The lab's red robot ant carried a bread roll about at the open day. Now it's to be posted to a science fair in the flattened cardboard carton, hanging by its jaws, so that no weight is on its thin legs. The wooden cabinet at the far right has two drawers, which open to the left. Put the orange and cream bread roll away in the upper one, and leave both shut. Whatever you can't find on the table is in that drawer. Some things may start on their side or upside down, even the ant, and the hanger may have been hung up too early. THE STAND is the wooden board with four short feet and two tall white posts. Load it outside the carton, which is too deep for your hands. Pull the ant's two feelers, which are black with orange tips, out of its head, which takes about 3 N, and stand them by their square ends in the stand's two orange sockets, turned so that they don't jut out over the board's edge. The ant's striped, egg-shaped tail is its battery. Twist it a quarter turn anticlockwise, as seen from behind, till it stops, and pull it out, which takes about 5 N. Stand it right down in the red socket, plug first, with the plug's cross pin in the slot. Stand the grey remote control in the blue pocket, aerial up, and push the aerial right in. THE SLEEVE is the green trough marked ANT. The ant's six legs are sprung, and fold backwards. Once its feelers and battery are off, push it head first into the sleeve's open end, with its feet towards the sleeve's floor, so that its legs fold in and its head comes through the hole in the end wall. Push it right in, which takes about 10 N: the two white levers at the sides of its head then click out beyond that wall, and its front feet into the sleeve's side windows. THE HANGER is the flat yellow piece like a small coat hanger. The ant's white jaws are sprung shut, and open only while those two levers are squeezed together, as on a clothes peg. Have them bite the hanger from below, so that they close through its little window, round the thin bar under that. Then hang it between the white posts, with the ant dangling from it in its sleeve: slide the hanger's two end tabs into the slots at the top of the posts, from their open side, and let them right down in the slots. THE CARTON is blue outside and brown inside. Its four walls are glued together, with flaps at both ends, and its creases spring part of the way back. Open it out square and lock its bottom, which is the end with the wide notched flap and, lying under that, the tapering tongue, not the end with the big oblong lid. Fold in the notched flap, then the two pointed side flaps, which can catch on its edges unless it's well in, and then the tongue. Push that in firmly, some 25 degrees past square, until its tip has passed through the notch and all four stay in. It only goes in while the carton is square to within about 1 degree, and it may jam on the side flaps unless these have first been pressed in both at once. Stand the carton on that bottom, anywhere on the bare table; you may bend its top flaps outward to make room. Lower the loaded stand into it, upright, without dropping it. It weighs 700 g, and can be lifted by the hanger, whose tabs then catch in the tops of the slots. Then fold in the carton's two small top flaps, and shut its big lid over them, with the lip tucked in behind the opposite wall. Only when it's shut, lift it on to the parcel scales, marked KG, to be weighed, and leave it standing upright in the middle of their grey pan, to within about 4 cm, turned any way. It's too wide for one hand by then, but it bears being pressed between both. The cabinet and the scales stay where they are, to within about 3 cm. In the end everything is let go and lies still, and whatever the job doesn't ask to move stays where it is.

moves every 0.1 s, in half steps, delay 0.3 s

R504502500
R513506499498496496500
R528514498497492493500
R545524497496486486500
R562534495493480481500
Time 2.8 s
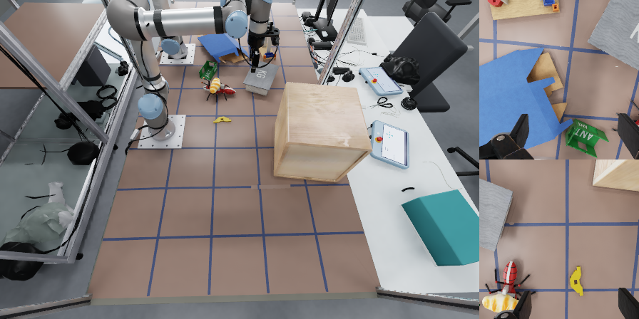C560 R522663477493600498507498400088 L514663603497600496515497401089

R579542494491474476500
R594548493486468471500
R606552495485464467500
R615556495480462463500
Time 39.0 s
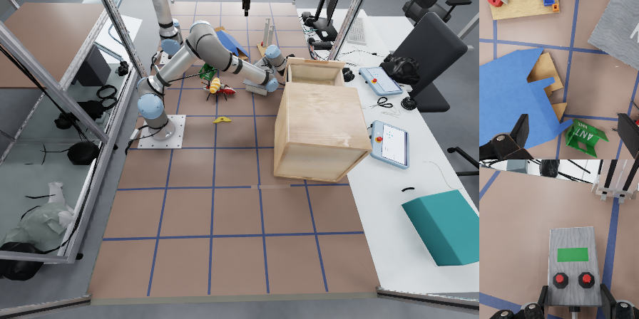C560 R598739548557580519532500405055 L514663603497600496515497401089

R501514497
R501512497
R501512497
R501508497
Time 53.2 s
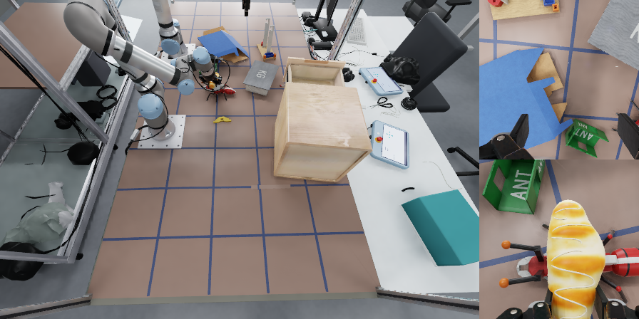C560 R466722516506591541599501483043 L514663603497600496515497401089

R503490501
R503496501
hold
hold
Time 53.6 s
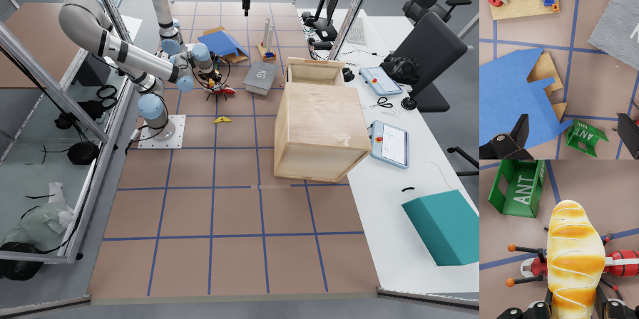C560 R466718516506591541599501483043 L514663603497600496515497401089

hold
hold
R513496499498504501490
R545478492496514500490
R595452482494530501490
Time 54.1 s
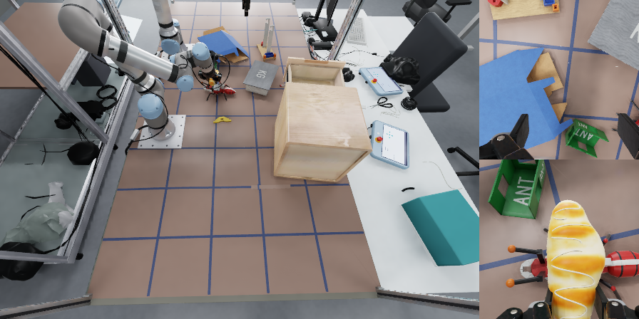C560 R466717516506591541599501483043 L514663603497600496515497401089

R654420470492550502490
R710388452492570502490
R676404457494560501490
R705386443494572501490
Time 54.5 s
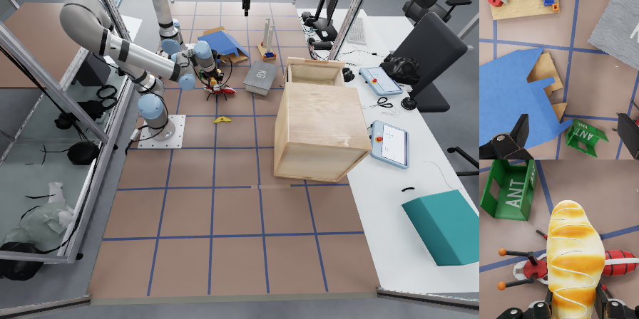C560 R471715515508592539598500478043 L514663603497600496515497401089

R725368430496582500490
R684392440496566500490
R703374425496576497490
R709366413498582496490
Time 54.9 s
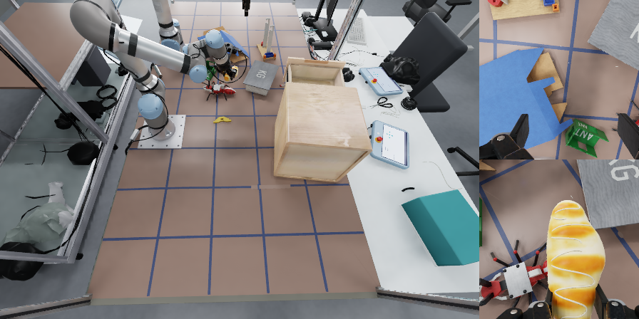C560 R495703510518593532588500453043 L514663603497600496515497401089

R666392429498566496490
R670384420500570496490
R660388418501568493490
R648394420503564492490
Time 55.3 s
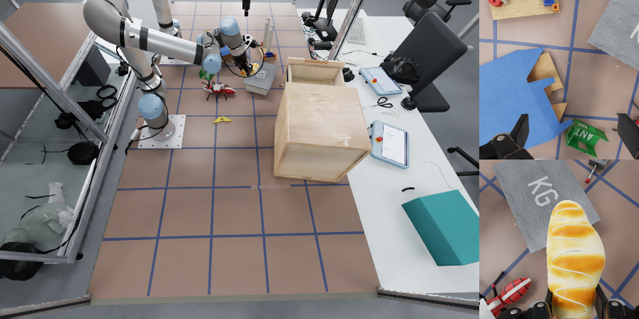C560 R519688501528593524569498428043 L514663603497600496515497401089

R618412431504552494490
R579440452503536496490
R545464470501522497490
R523482483500512500490
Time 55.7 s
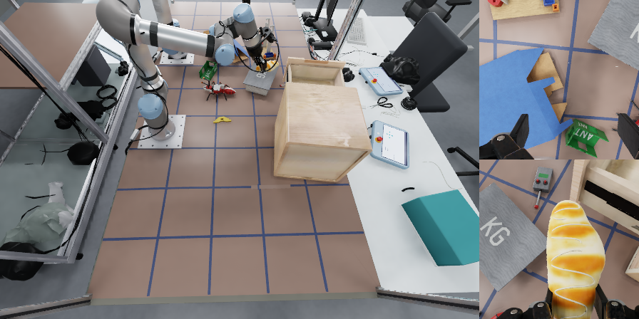C560 R539674492535592515546497411043 L514663603497600496515497401089

R511492490
R505496496
R503498496
hold
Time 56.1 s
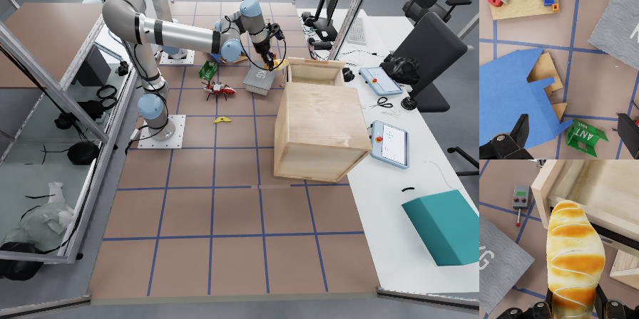C560 R546669488538592511535497406043 L514663603497600496515497401089

hold
R512498497500502500490
R546492494502510499490
R595486486502520499490
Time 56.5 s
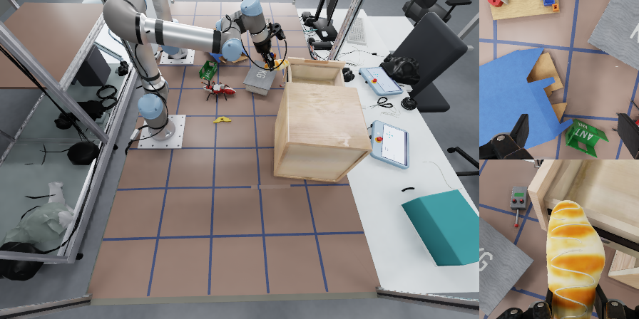C560 R547668487538592511534497406042 L514663603497600496515497401089

R648480477503534501490
R692482467503544501490
R720488461503552501490
R730500458504556500490
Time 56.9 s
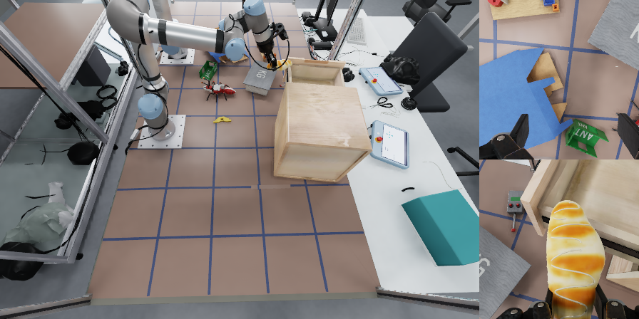C560 R552667486539592510530497405042 L514663603497600496515497401089

R719512459504554498490
R690518462504548498490
R645520470502538499490
R594516480502524499490
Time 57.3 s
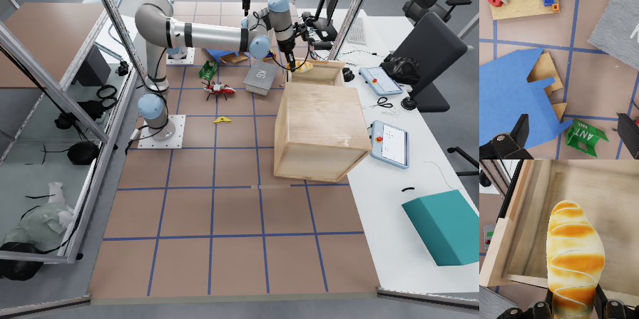C560 R577665482539592503510499401042 L514663603497600496515497401089

R555512490502514499490
R529508495500508500490
R513504499
R506502499
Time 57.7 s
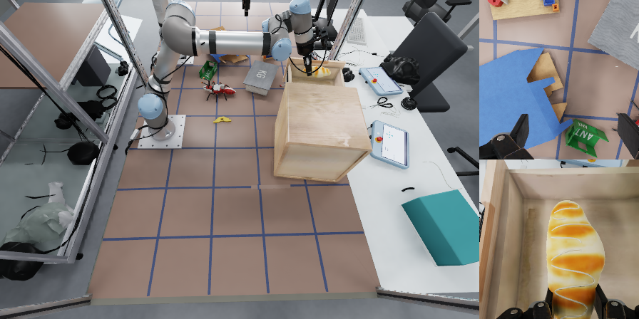C560 R596667478540592497493500400042 L514663603497600496515497401089

hold
hold
hold
hold
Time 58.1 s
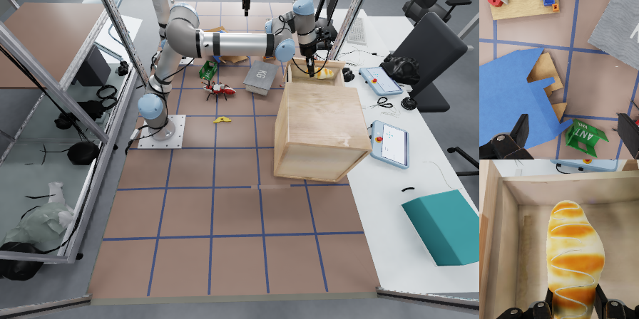C560 R599668477540592496491500400042 L514663603497600496515497401089

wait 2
R498512501
R498524501
R498536501
R500542500
R500546500
R500548500
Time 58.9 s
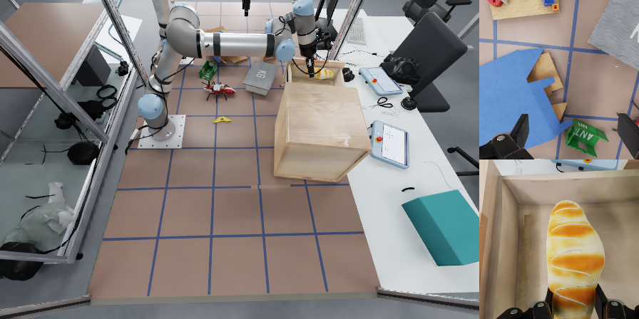C560 R599669477540592496491499400042 L514663603497600496515497401089

R499550498
R499540498
R499540498
R499538498
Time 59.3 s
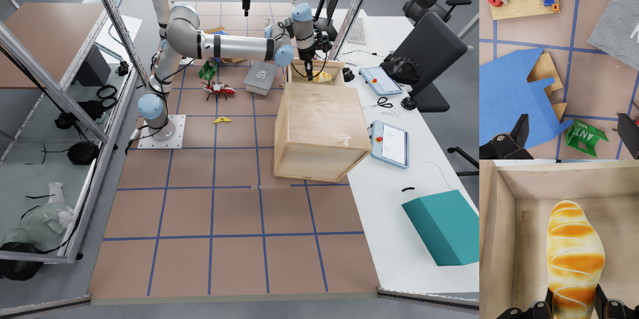C560 R599674477540592496491499400042 L514663603497600496515497401089

R499538498
R502538499
R502536499
R502532499
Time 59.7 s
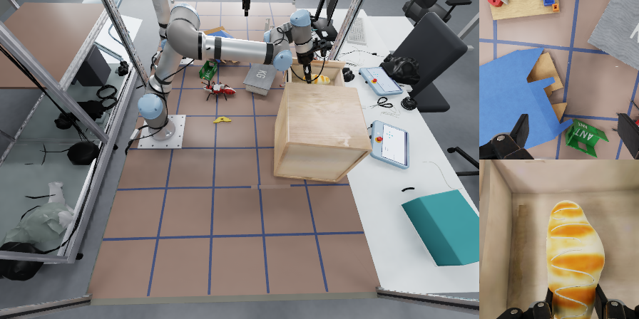C560 R598679477540592496491499400042 L514663603497600496515497401089

R501530497
R499528498
R499526498
R499522498
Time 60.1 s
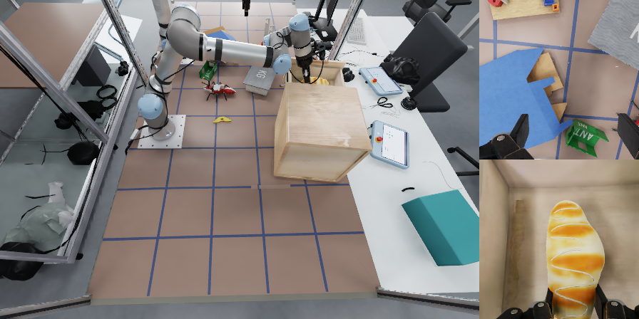C560 R599683478540592496491499400042 L514663603497600496515497401089

R499520498
R501518497
R501516497
R501514497
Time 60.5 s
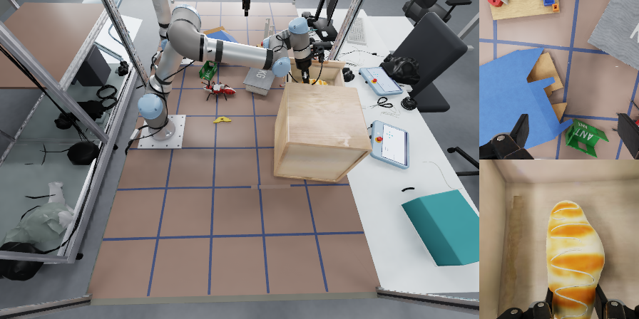C560 R598686478540592496491499400042 L514663603497600496515497401089

R501514497
R501512497
R499512498
R499512498
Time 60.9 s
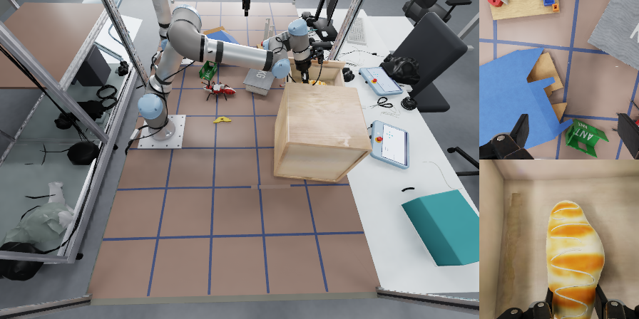C560 R599688478540592496491499400042 L514663603497600496515497401089

R499512498
R501510497
R501510497
R501508497
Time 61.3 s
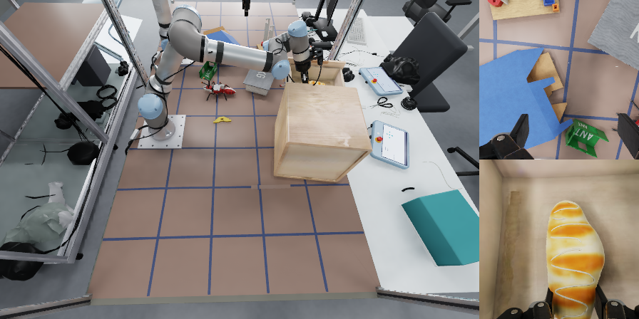C560 R598689478540592496491499400042 L514663603497600496515497401089

R501510497
R499510498
R499510498
R499510498
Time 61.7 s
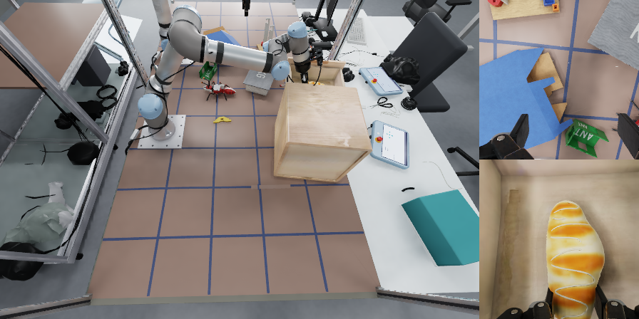C560 R599690477540592496491499400042 L514663603497600496515497401089

R501510497
R502508499
R502506499
R501504497
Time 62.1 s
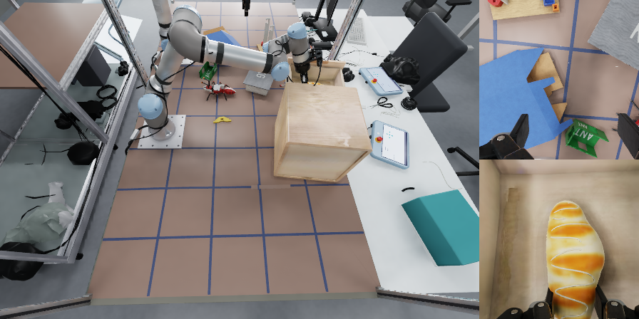C560 R598691477540592496491499400042 L514663603497600496515497401089

R499504498
hold
hold
R499502498500500500523
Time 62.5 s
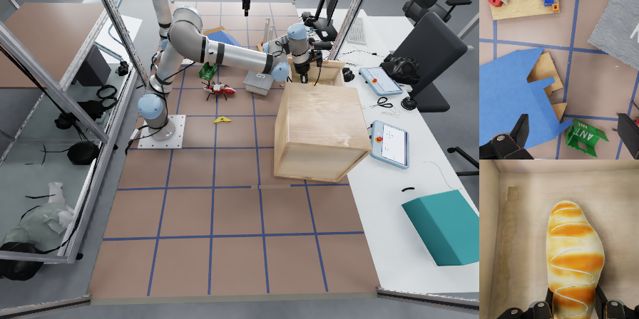C560 R599692477540592496491499400042 L514663603497600496515497401089

R500500500500500500523
R500498500500500500523
R500498500500500500523
R500498500500500500521
hold
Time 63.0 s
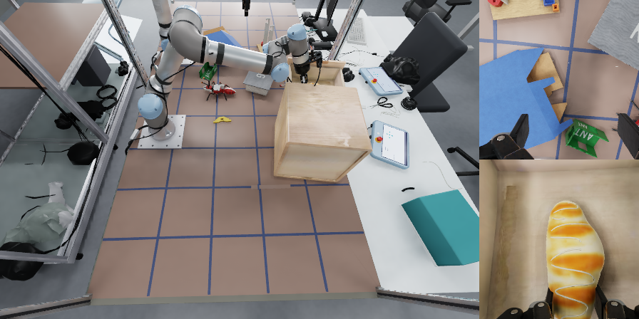C560 R598692477540592496491499400043 L514663603497600496515497401089

hold
hold
hold
hold
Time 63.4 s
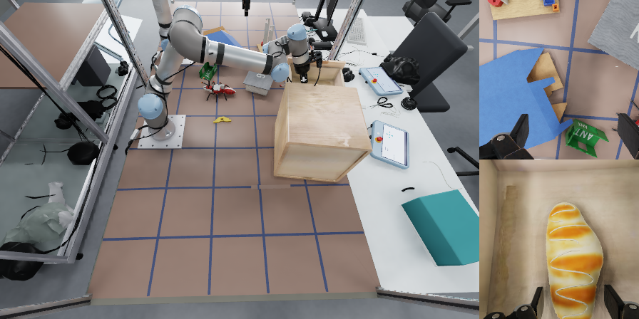C560 R598692477540592496491499400065 L514663603497600496515497401089

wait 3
R500488500
R500476500
R500464500
R500456500
R500452500
R500450500
R500450500
R500456500
